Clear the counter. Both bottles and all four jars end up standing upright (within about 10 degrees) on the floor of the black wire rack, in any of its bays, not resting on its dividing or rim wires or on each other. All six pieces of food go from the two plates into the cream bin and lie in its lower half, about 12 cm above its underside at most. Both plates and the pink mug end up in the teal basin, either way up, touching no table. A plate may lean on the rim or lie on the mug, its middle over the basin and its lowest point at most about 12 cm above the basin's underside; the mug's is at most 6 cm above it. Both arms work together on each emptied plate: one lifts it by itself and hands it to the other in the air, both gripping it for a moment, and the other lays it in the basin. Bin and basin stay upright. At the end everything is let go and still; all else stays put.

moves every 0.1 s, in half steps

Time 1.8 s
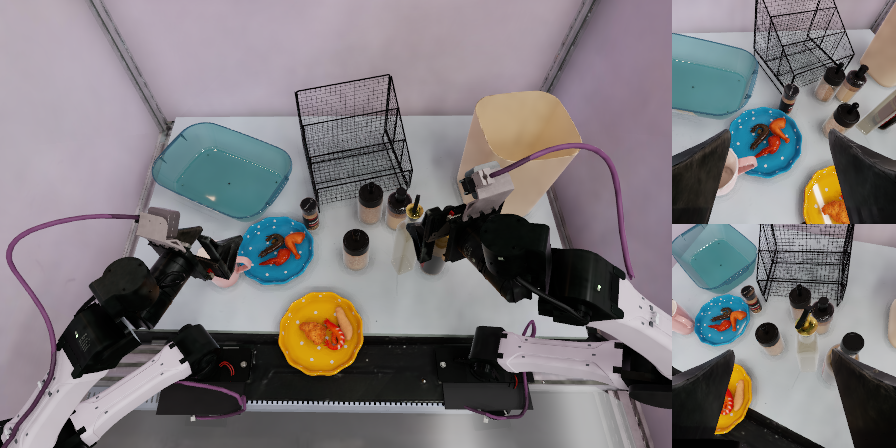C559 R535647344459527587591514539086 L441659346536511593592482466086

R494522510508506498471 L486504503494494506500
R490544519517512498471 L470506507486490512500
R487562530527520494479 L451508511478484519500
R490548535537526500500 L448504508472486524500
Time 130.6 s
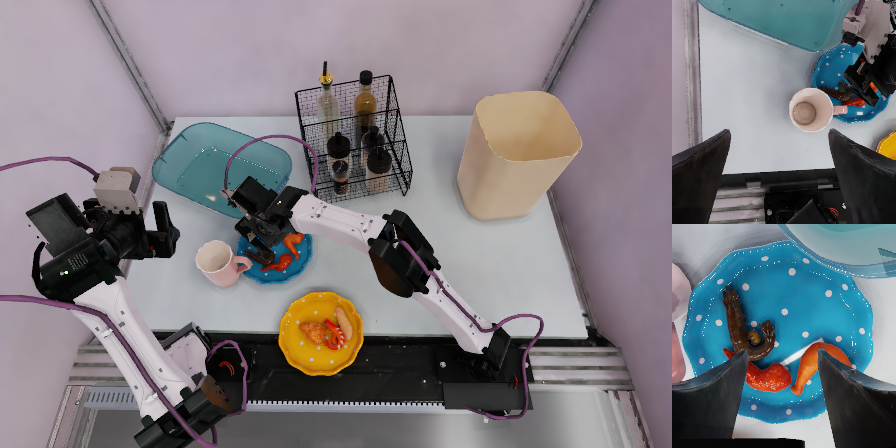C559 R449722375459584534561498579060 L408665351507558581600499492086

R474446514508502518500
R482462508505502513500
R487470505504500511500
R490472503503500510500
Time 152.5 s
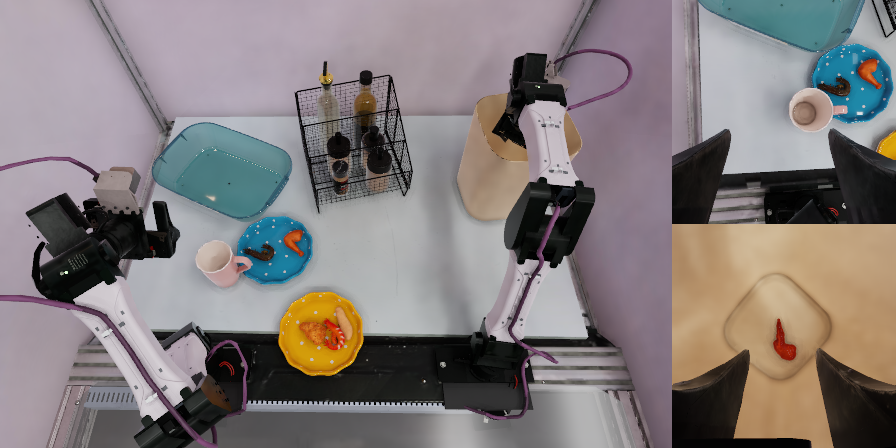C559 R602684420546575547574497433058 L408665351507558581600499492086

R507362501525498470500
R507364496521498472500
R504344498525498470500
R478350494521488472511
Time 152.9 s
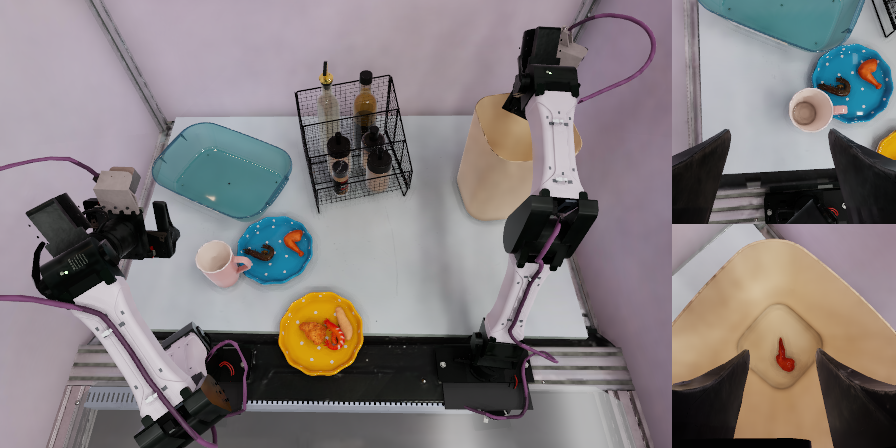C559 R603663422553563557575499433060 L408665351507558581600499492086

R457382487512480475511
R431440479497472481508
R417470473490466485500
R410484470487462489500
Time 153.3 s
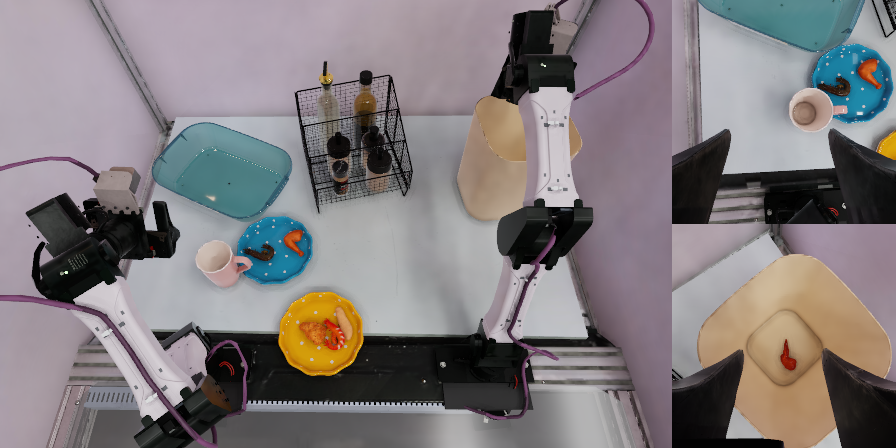C559 R593654421549559564582494443069 L408665351507558581600499492086

R406486467489460492500
R404490466490458494500
R400498468490456494500
R398504472490454494500
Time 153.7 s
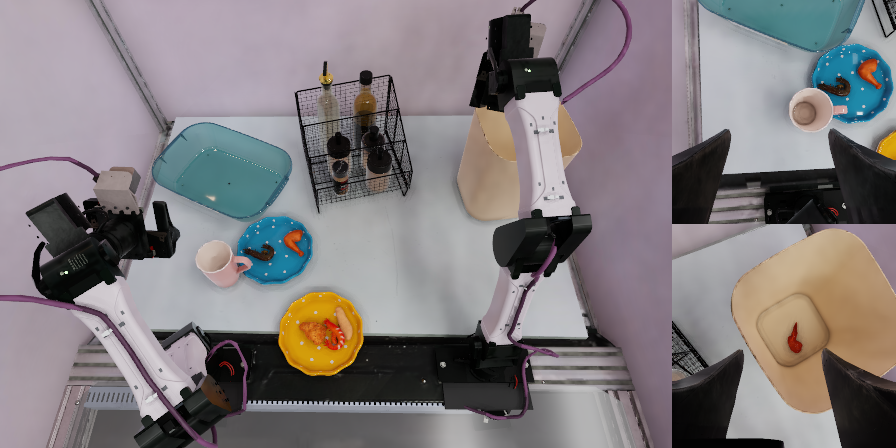C559 R580654416537562569591489460069 L408665351507558581600499492086

R399506474491454496500
R400510475491454496500
R401512474492454498500
R400514473492454498500
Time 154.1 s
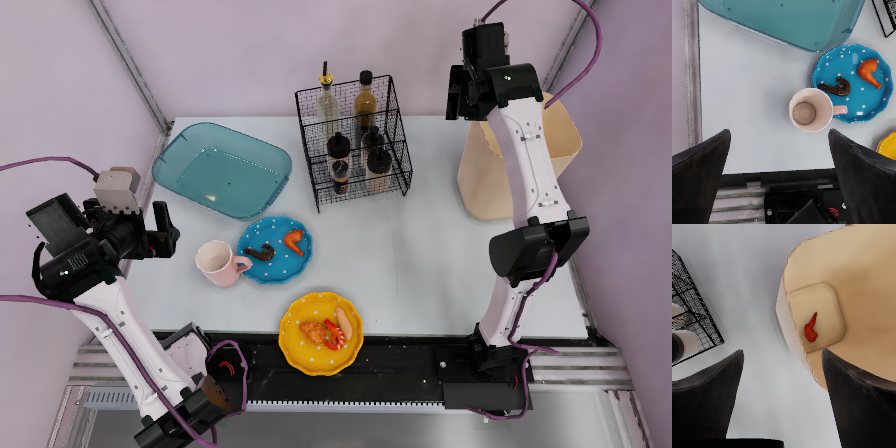C559 R565656413523567571597487481069 L408665351507558581600499492086

R402514472494454497500
R402514472495454498500
R402516472495454498500
R401516474497454499500
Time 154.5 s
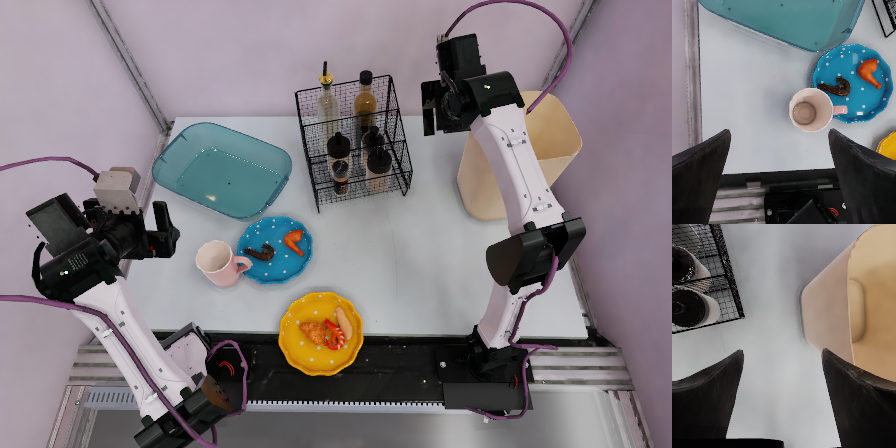C559 R552661408509572569599486502069 L408665351507558581600499492086

R401518477498454501500
R401518477498454501500
R401514482502454504500
R401514482502454504500
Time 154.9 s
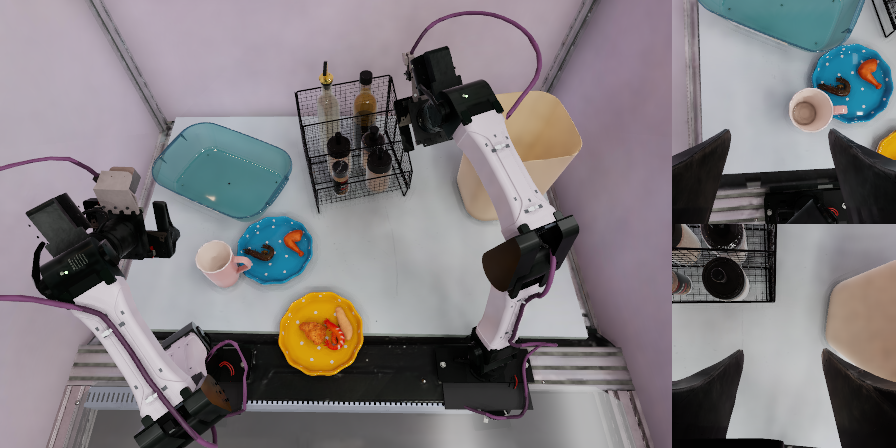C559 R539666404495576565596487523069 L408665351507558581600499492086

R400520480502454504500
R400520480503454505500
R398522481503454505500
R400524480503454505500
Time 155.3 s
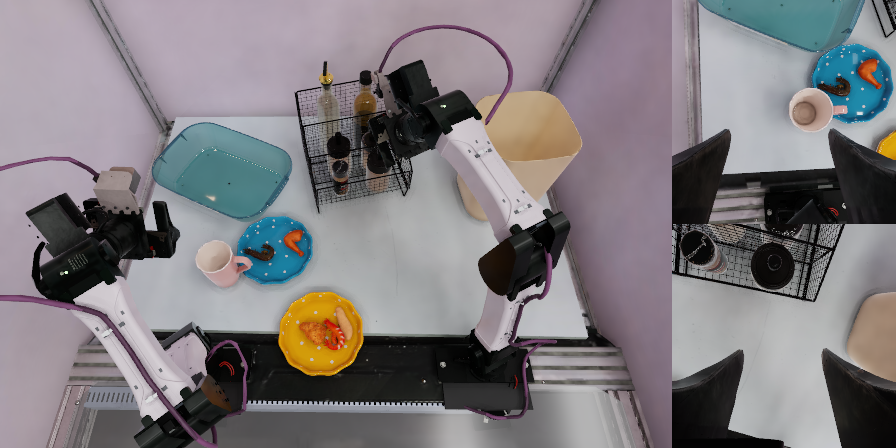C559 R526671400482579559590489542069 L408665351507558581600499492086

R399524483503454505500
R398532481501454506500
R396538482501454506500
R395548483498454505500
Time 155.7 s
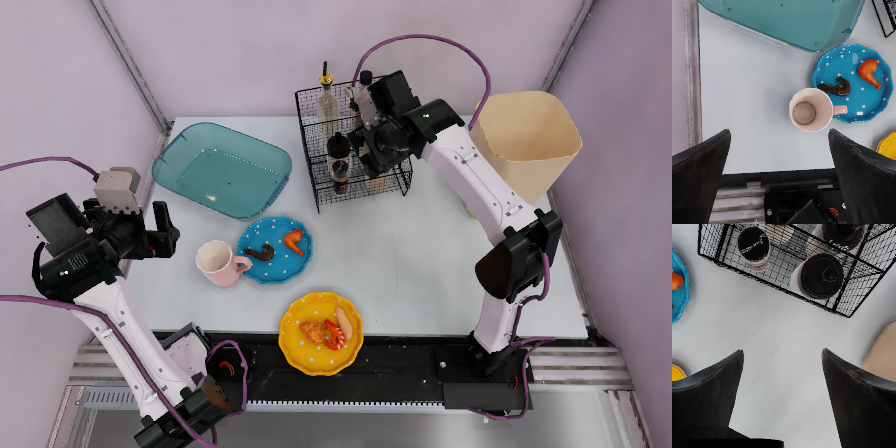C559 R514674395470579553581491558069 L408665351507558581600499492086

R395554483497454504500
R395558483497454504500
R395558480498454505500
R396556477498454505500
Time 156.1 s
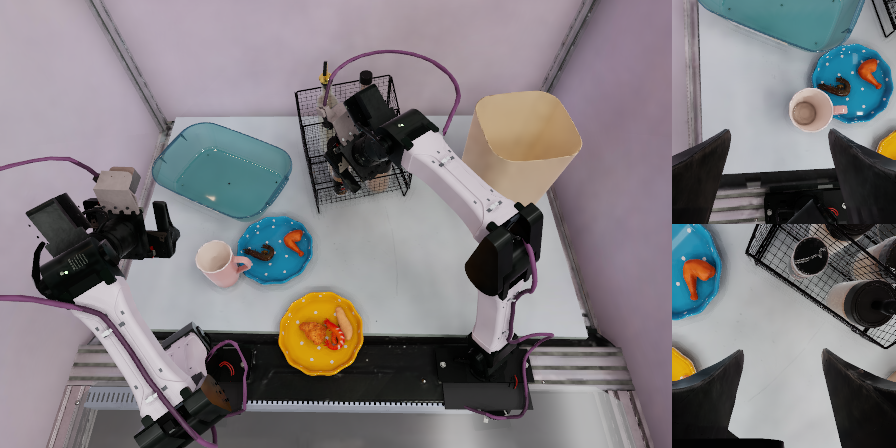C559 R502681391460581543568495573069 L408665351507558581600499492086

R395554476499452507500
R395554476499452507500
R396556473500452509500
R397556470500454509500
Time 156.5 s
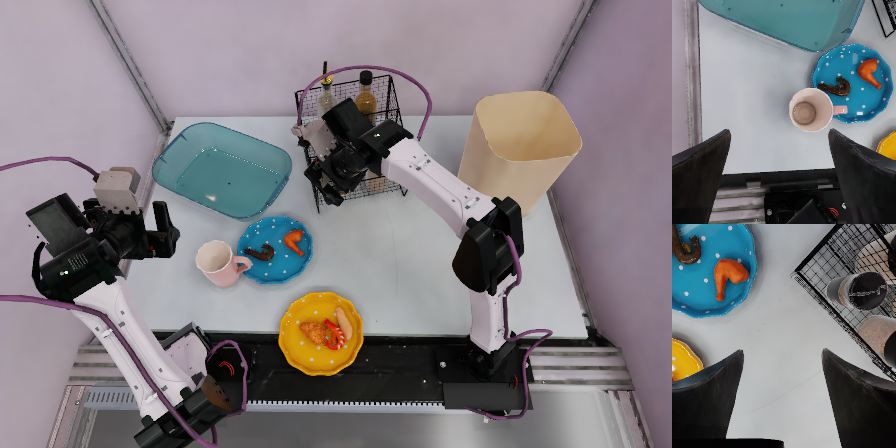C559 R490688387451581532553498585069 L408665351507558581600499492086

R396554468501454511500
R398556467501454511500
R398556467501454511500
R399554467502454512500
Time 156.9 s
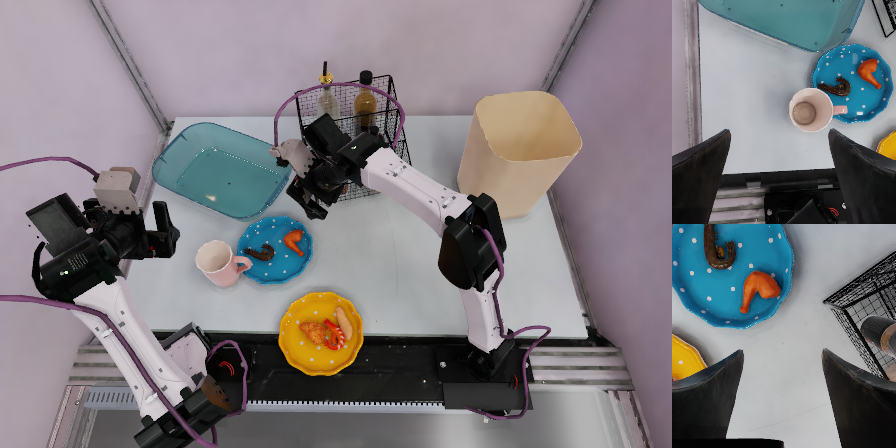C559 R478696383445581521537501593069 L408665351507558581600499492086

R397552466502452512500
R394544465504452516500
R392538466505452518500
R393536463506454519500
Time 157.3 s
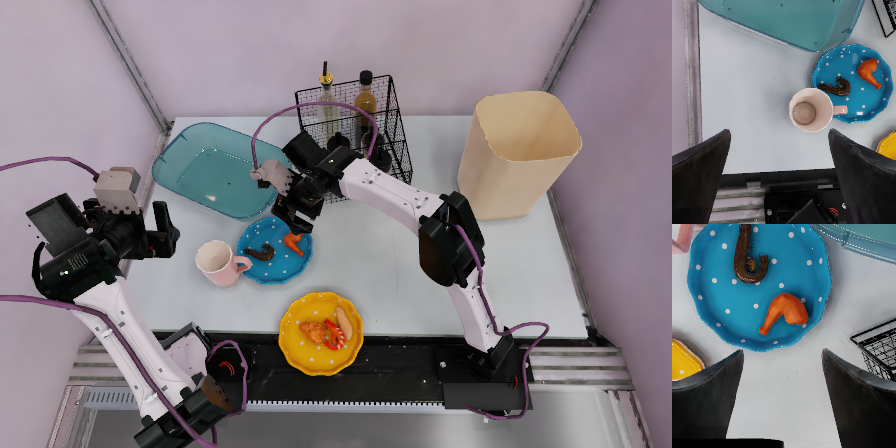C559 R467705378441580508519504598069 L408665351507558581600499492086

R395532462507454521500
R417520470506464519500
R424518474506466519500
R430514477505470518500
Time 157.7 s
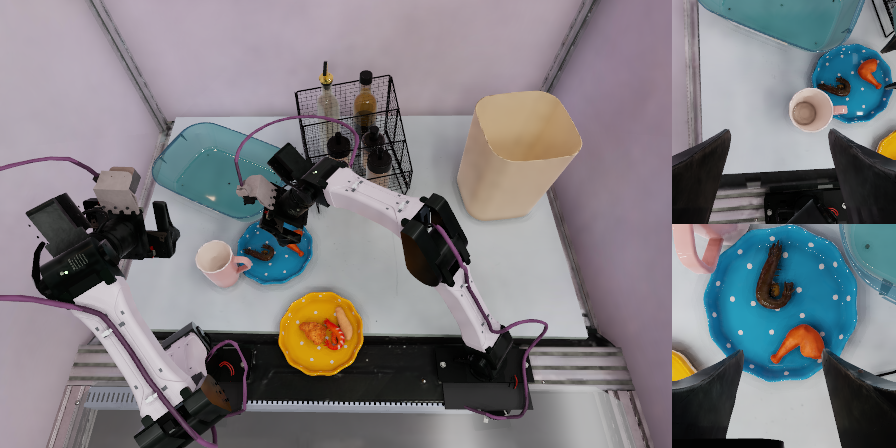C559 R458710374437578500505504600069 L408665351507558581600499492086

R428512478506470519500
R435514477504474516500
R443514475503474514500
R449510478503478514500
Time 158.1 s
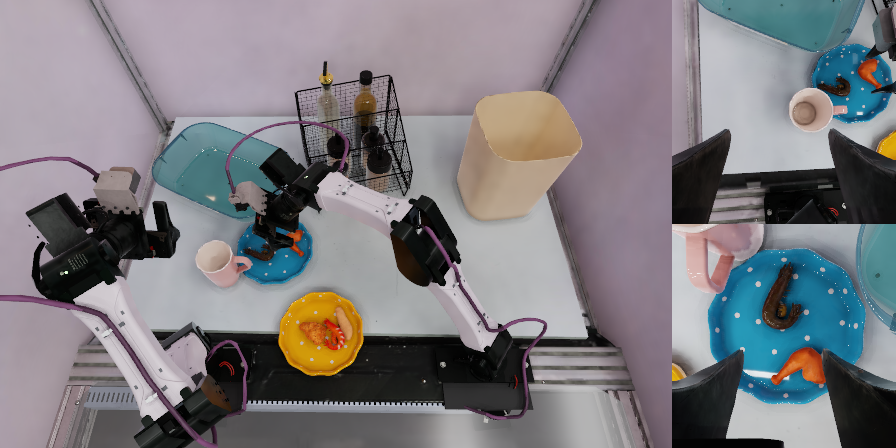C559 R452713372435576495496504600069 L408665351507558581600499492086

R453506480503480514500
R456508479505480513500
R454508479505480513500
R454508479505480513500
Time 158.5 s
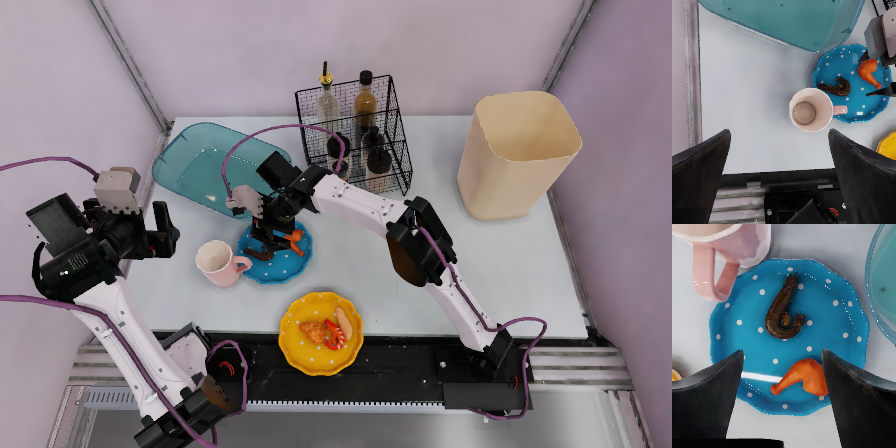C559 R450715371434575492492503600069 L408665351507558581600499492086

R454508479502482512500
R460504481502484512500
R465502483501486511500
R471500484503488510500
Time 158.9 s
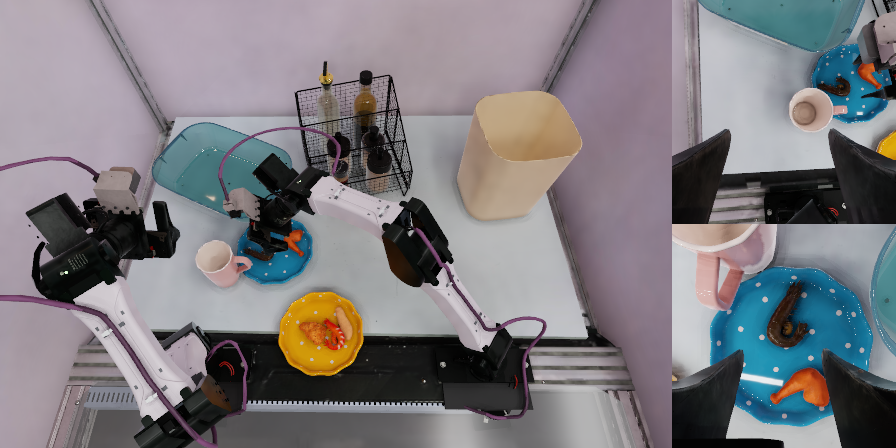C559 R448715371433574490489503599069 L408665351507558581600499492086

R472500486503488510500
R473500485503488510500
R473502485503488510500
R476502486502490508500
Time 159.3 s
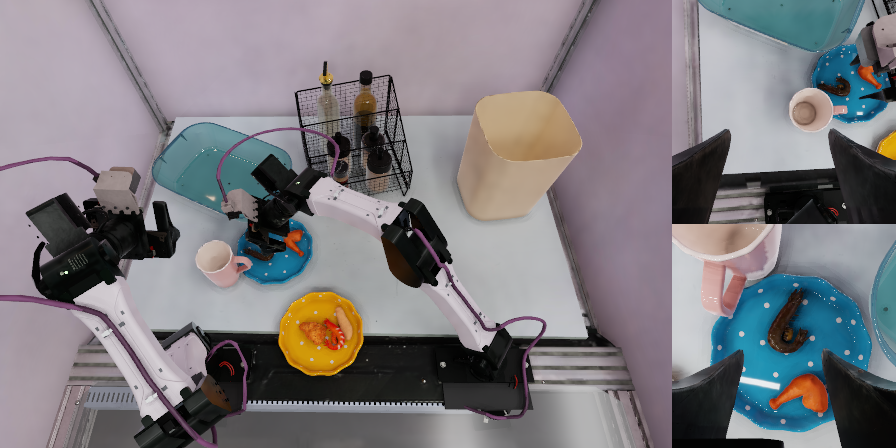C559 R446715369432572489486502599069 L408665351507558581600499492086

R484502491501494506500
R494502497
hold
R504502503
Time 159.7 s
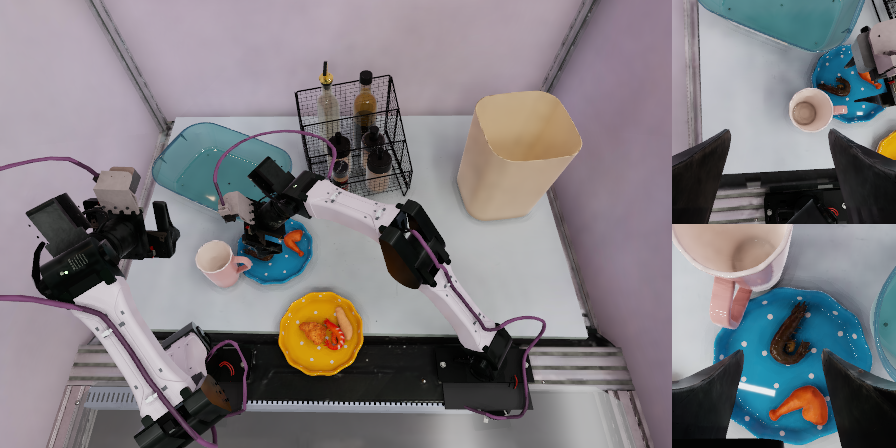C559 R443715368430570488483500599069 L408665351507558581600499492086

R505504502
R507506501
R507506501
R507506501
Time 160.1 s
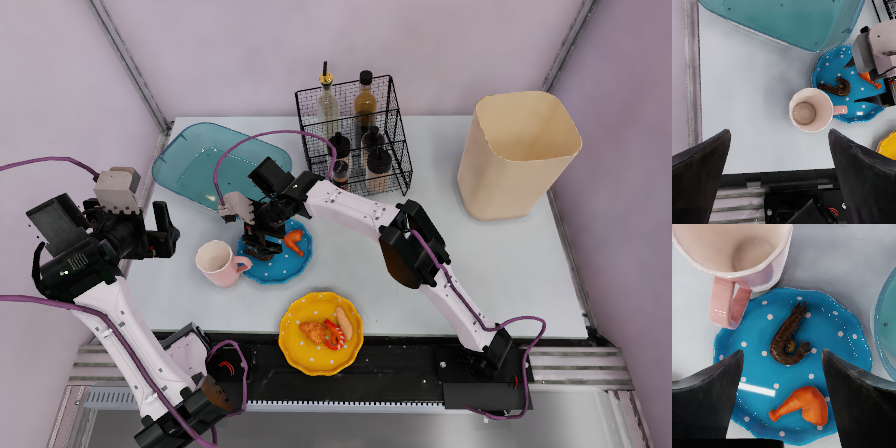C559 R443715368430570488483501599069 L408665351507558581600499492086

R505502502
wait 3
R501524506
R498548513499502498500
R497572515
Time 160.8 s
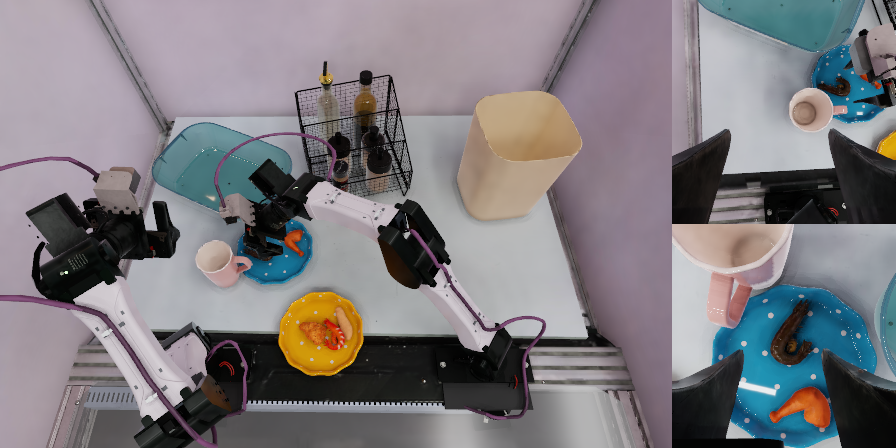C559 R444718368431571488483501599069 L408665351507558581600499492086

R495588516
R497590515
R497580515
R495546516
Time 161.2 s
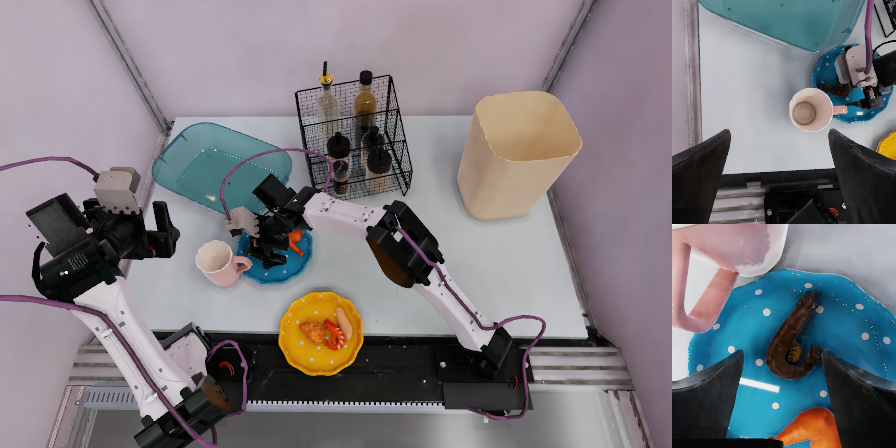C559 R444731368432572487483503599069 L408665351507558581600499492086

R494522517503502505500
R498516513
R501516511
R503514510
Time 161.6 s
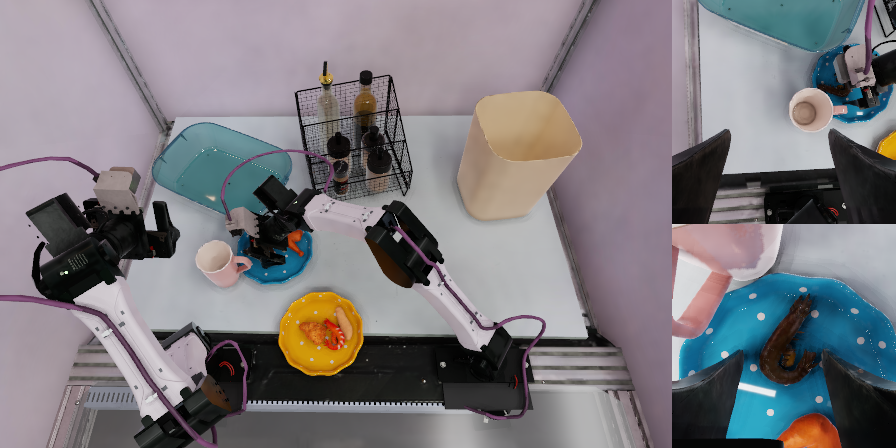C559 R443731369431571488483501599069 L408665351507558581600499492086

R502516508
R504514507499502498460
R505514504499502498460
R507514501498502496460
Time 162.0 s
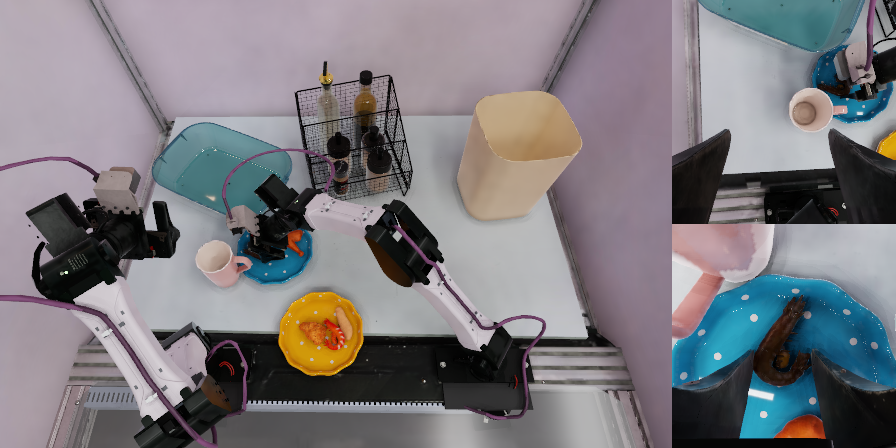C559 R442731371429570488484500599050 L408665351507558581600499492086

R507514496497502495460
R507514496497502495460
R507514496497502495460
R507478496
R508444498
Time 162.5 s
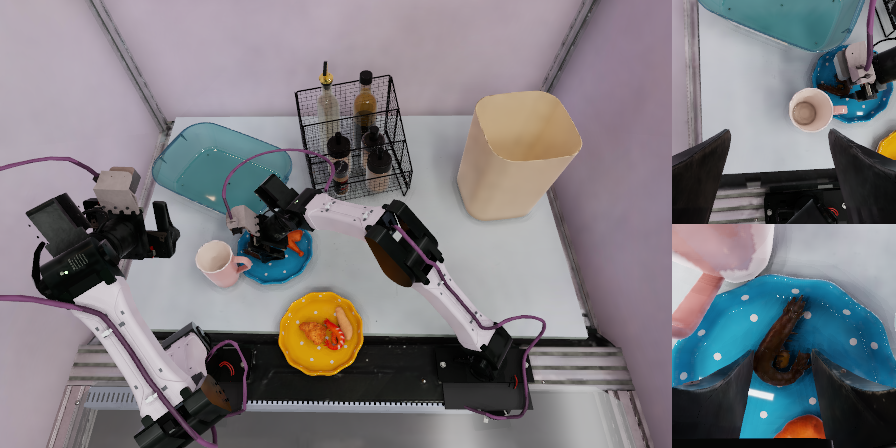C559 R443731370430570488484500599050 L408665351507558581600499492086

R529410507498512492490
R545378519498520492490
R571364538503534494490
R557362537506530499490
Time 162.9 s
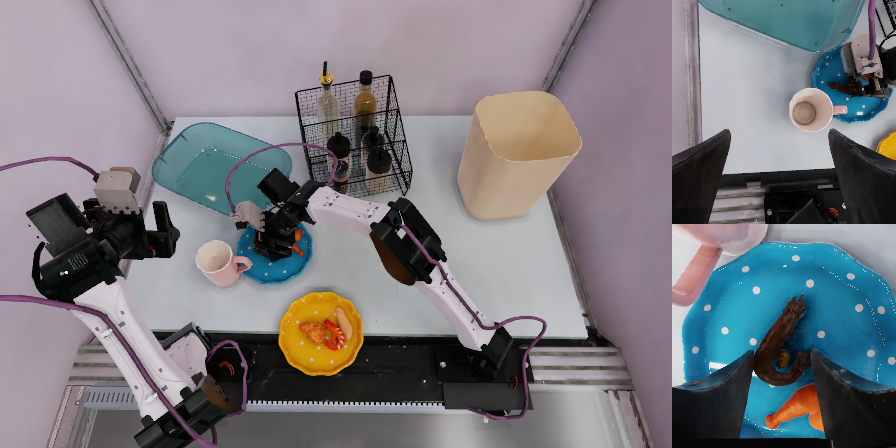C559 R450728372436576490492507599050 L408665351507558581600499492086

R568348545511536503490
R579350543513540502490
R599360543510548497490
R577382535509536500490
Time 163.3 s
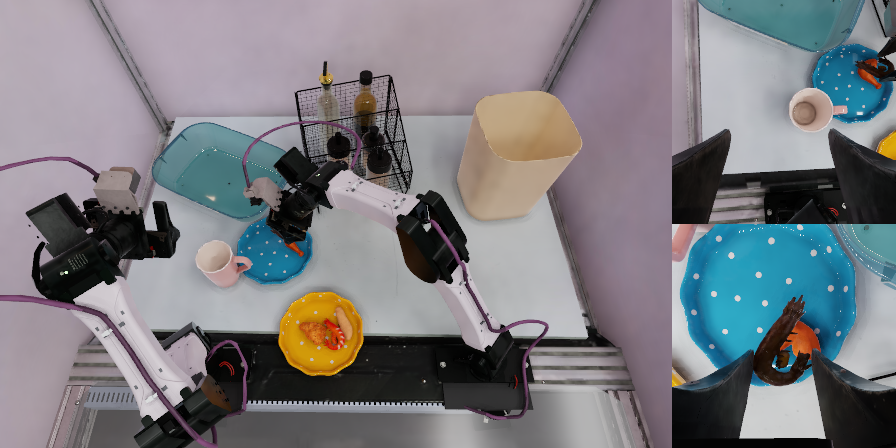C559 R462716378439579503511505599050 L408665351507558581600499492086

R580378541512540500490
R587382537512542500490
R596386534512544498490
R595378536514544501490
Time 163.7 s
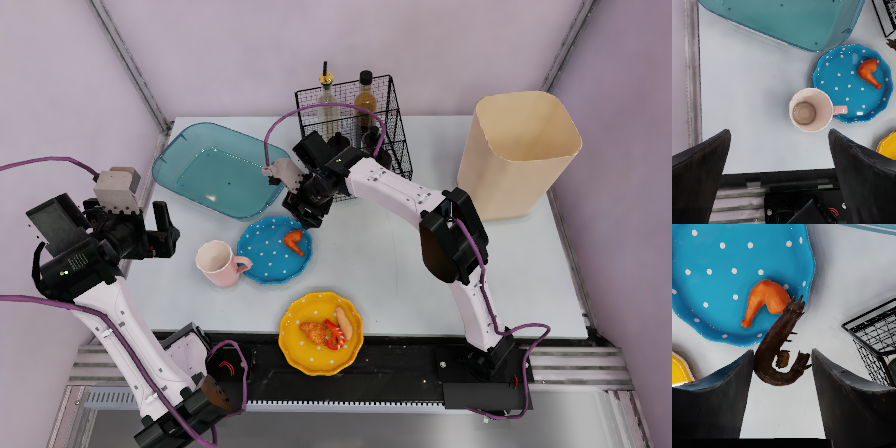C559 R473709383444582513528504596050 L408665351507558581600499492086

R588376536517542502490
R583386530515540503490
R585394526515540503490
R587398525514540501490
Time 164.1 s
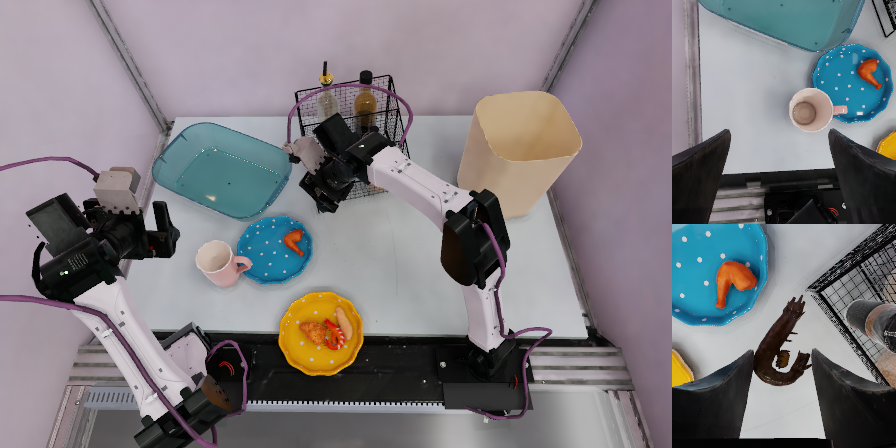C559 R487699389450582527548499588050 L408665351507558581600499492086

R590396526515540503490
R588392527518542504490
R587392525518540504490
R589392524520540503490
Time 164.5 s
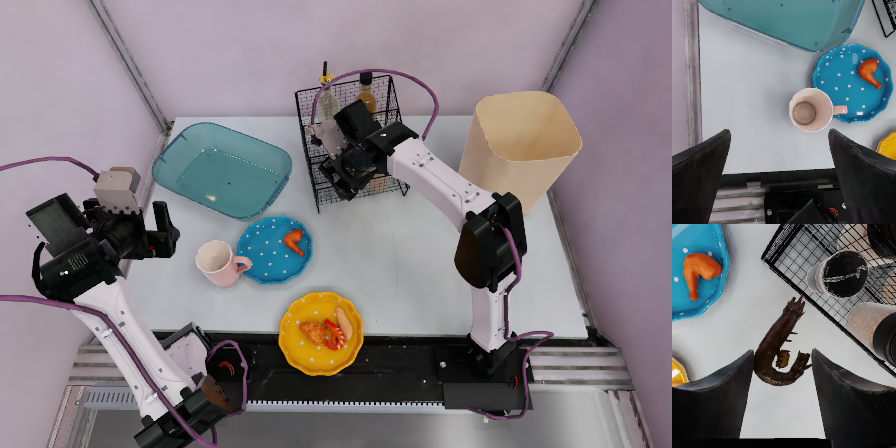C559 R499692394458583537563497578050 L408665351507558581600499492086

R590394523520540503490
R591392525521542505490
R591386525523542505490
R591382525525542504490
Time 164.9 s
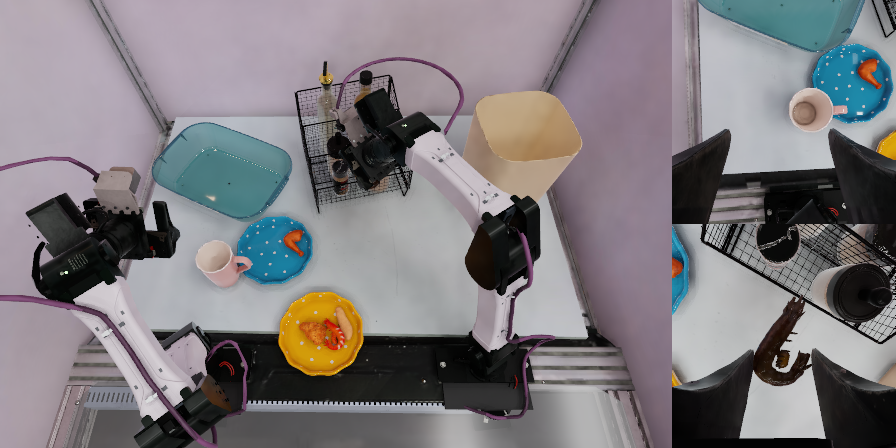C559 R512688398469583546576493565050 L408665351507558581600499492086

R591378525528542505490
R591376525528542505490
R593378524528542505490
R594380521528544505490
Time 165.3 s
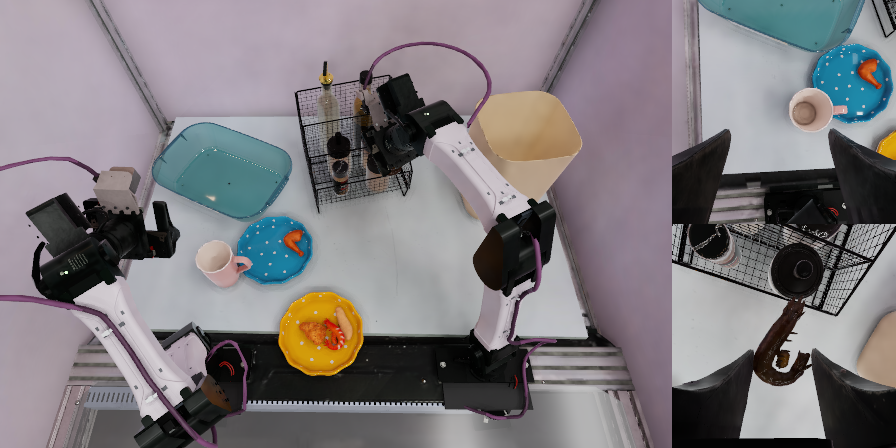C559 R524681402479582554587490549050 L408665351507558581600499492086

R596382520530544504490
R596384516529544502490
R598384517530544501490
R600384516531544503490
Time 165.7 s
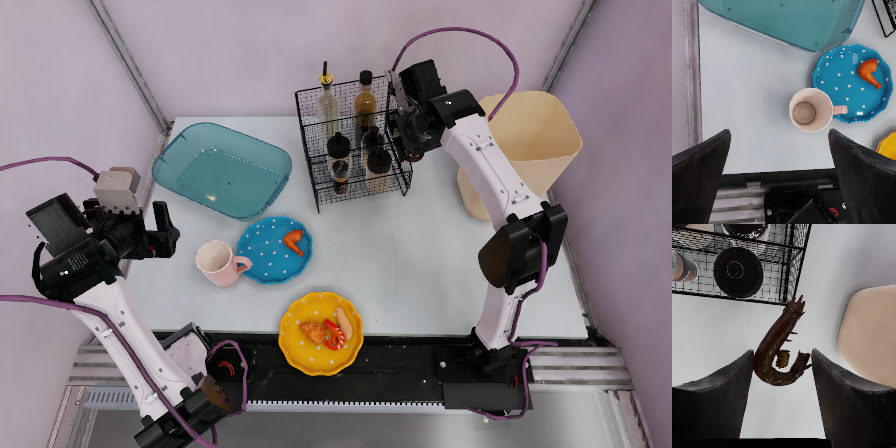C559 R535676406490580560594487533050 L408665351507558581600499492086

R602388515530544501490
R603390512530544501490
R602388510532546500490
R602394510532546500490
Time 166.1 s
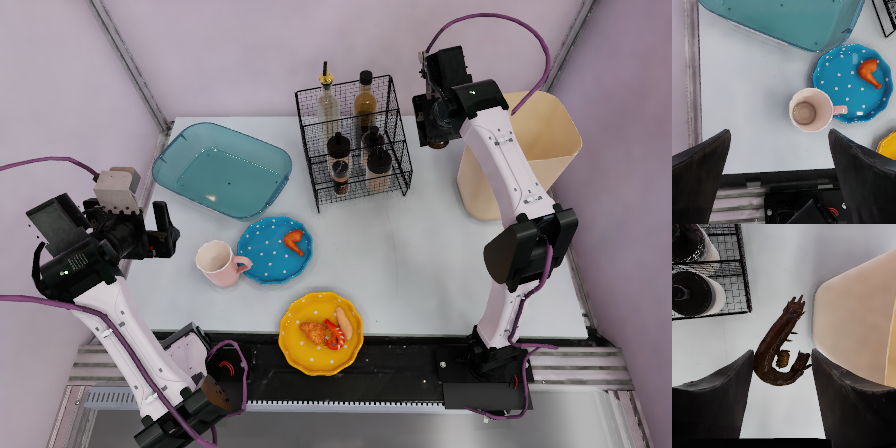C559 R551669411505575565598485510050 L408665351507558581600499492086

R602402510530546501490
R603404512530546501490
R603410512530546500490
R603418512529548498490
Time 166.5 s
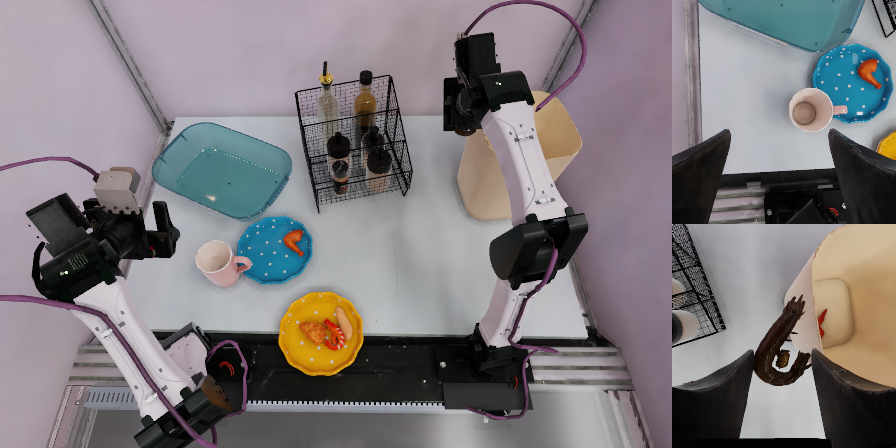C559 R565662414519570569598485488050 L408665351507558581600499492086

R602430515526548497490
R602438515526548497490
R604438514527548499490
R605438513529548498490
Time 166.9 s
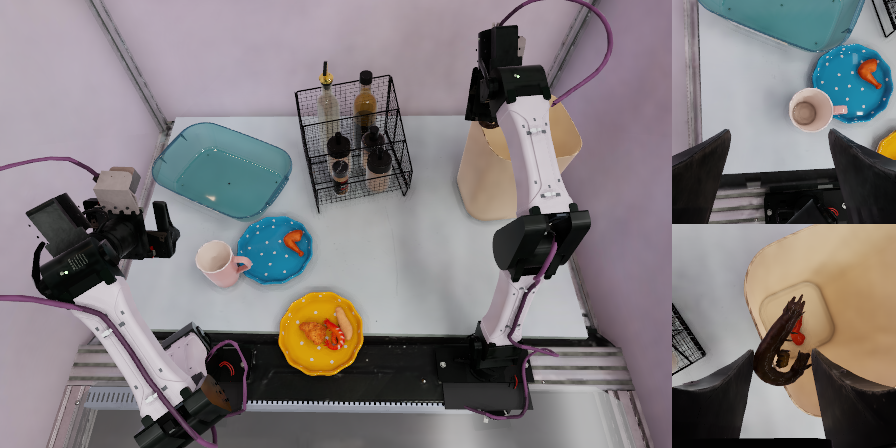C559 R577661416532568567594485470050 L408665351507558581600499492086

R604432515531548499490
R603434516531548499490
R601436517533548498490
R589466512525544500490
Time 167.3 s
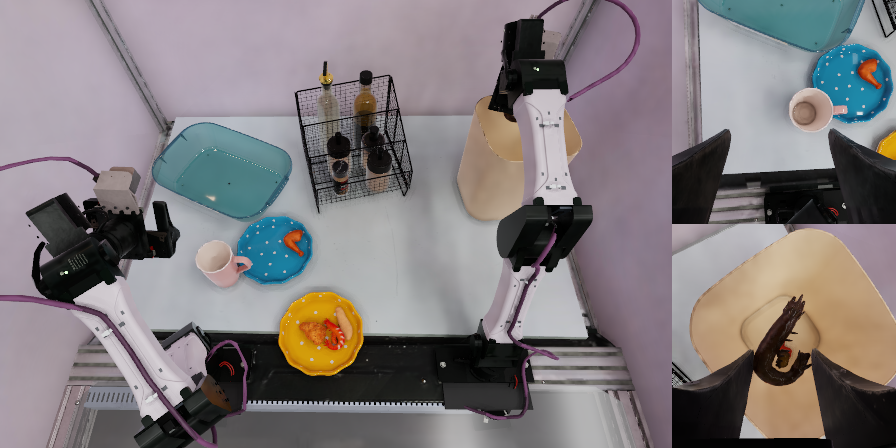C559 R594661420546564561585489448050 L408665351507558581600499492086

R575494507520540503490
R557502505518532504490
R536522503512524505490
R523532504507516505490
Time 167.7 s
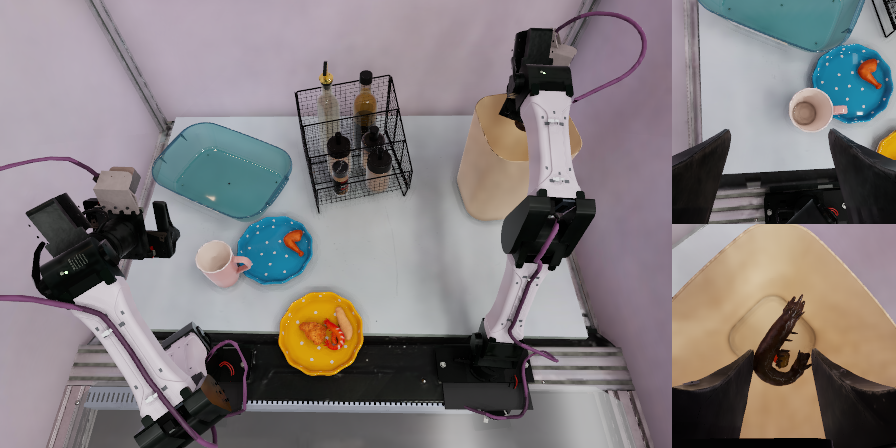C559 R601670420551568553577490437050 L408665351507558581600499492086

R513536502506512506490
R508538502505510509490
R505538504504508511490
R504540507502506512490
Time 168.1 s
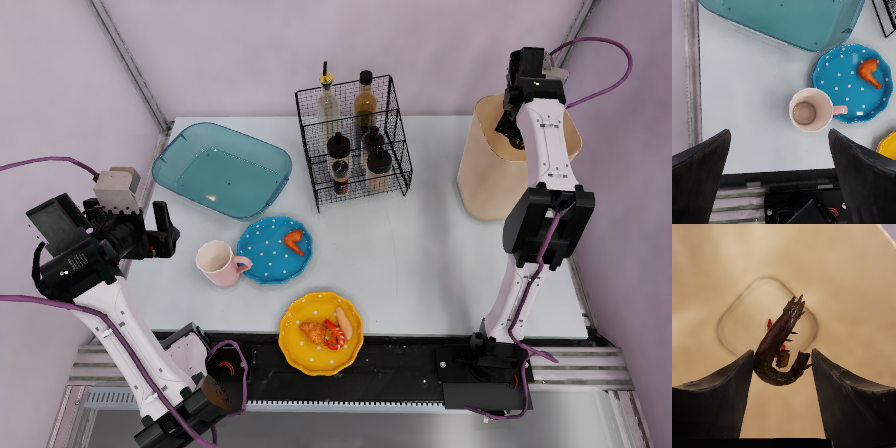C559 R602683418549574545576489435050 L408665351507558581600499492086

R499548507501504513490
R498556505496504514490
R496556505496504514490
R496554505496504514490
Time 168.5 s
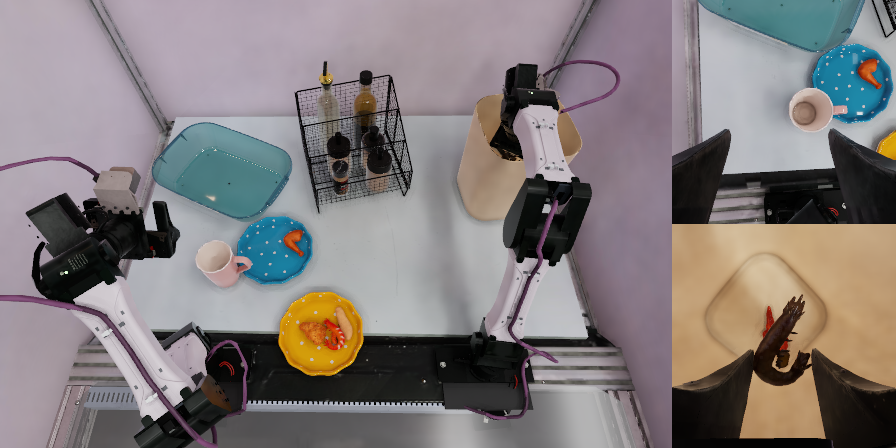C559 R601697416543582537576489435050 L408665351507558581600499492086

R494556501496504514490
R494554501496504514490
R494554501494504515490
R492546502496504514490
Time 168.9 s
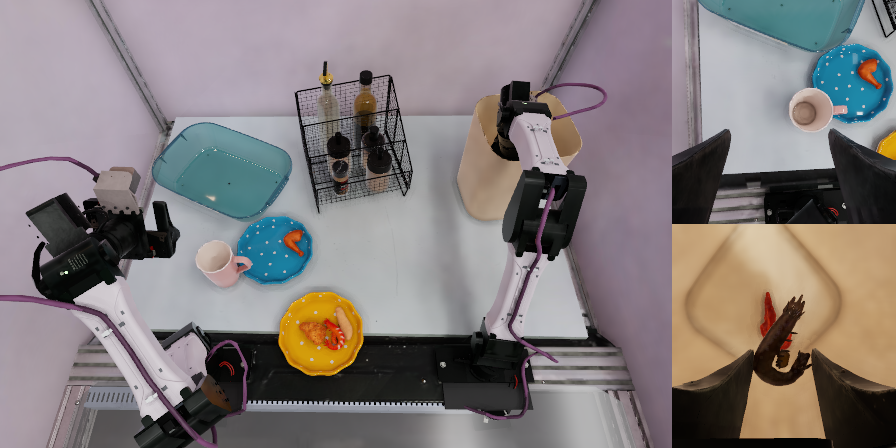C559 R599711414537589527576489436050 L408665351507558581600499492086

R492538502498504513490
R494526501500504509490
R497508506503504505490
R499500510505504504490
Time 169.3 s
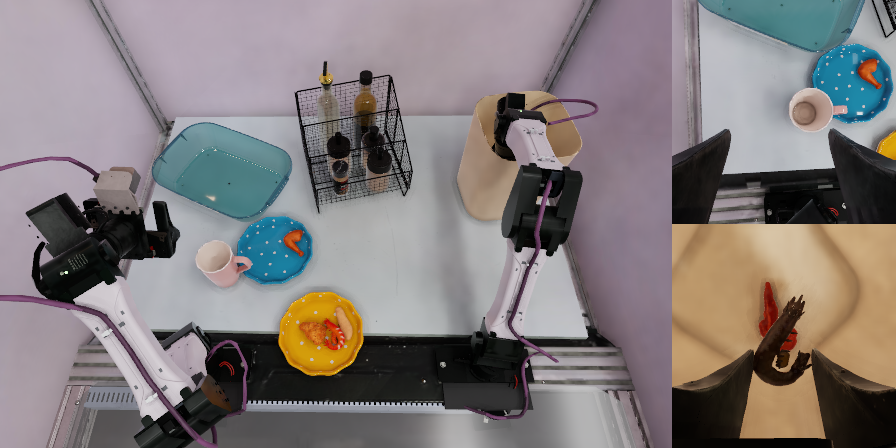C559 R598719412531593521576489436050 L408665351507558581600499492086

R501496511506504503490
R500494509505502502490
R502492508505502502490
R502492508
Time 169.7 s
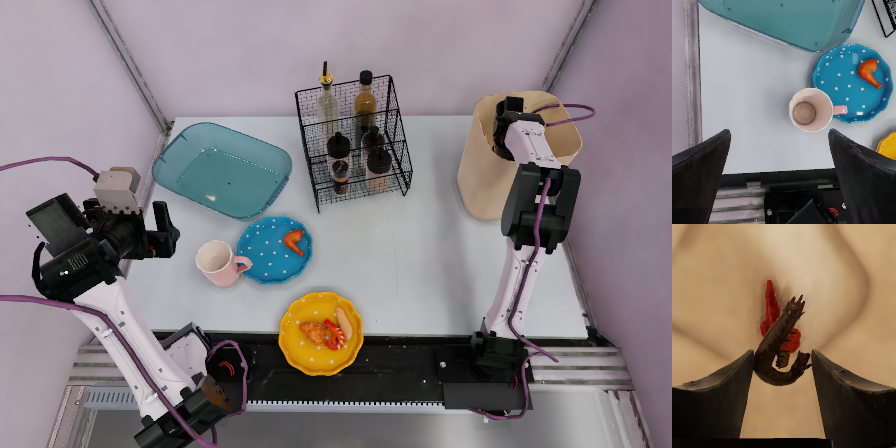C559 R597722412529594519576490436050 L408665351507558581600499492086

R502494508505502502490
R502494508504504500490
R503490510504504500490
R504484511506504499490
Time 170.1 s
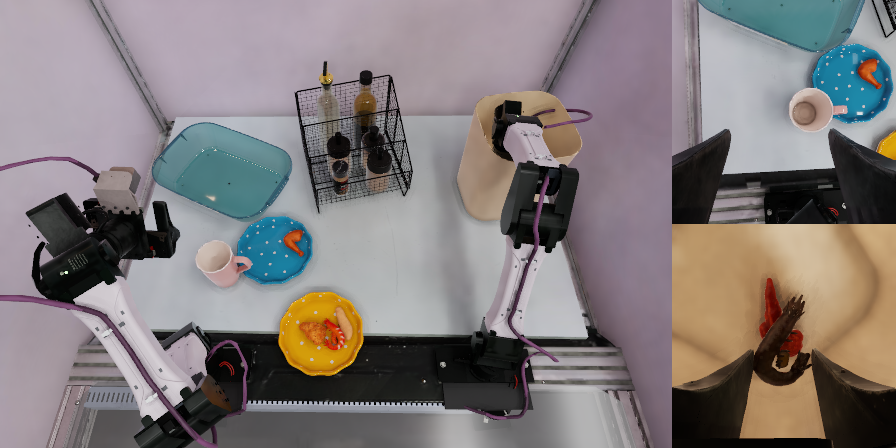C559 R596726411528595517576489436050 L408665351507558581600499492086

R505476513508502498490
R507470512510502497490
R507468512510502497490
R507468512510502497490
R507468512510502497490
R507470512510502497490
R507470512510502497490
R505470513510500497490
R504472511510500497490
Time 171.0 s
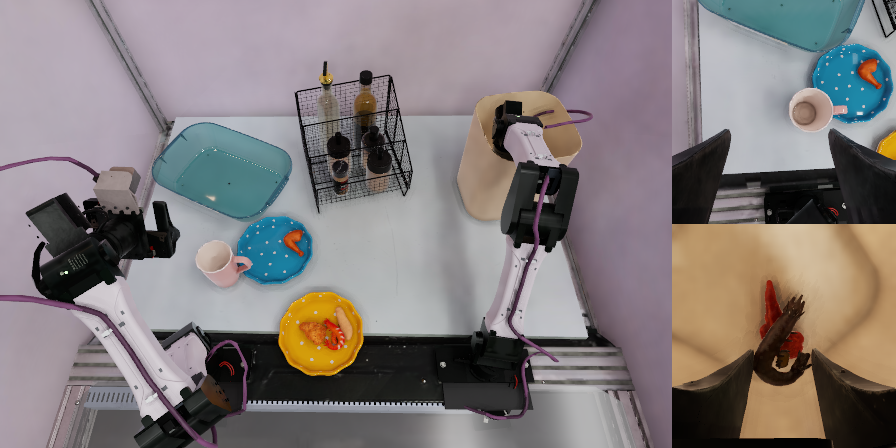C559 R597725411527595518575490435050 L408665351507558581600499492086

R503476510507500496490
R503484505
R503496501
R501506497
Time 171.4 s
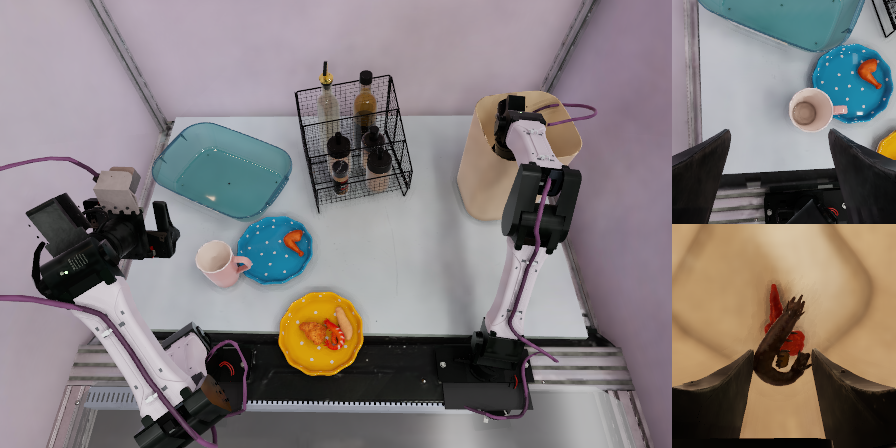C559 R597722413528594521575492434050 L408665351507558581600499492086

R500508496
R500508496
R500508496
R498508496
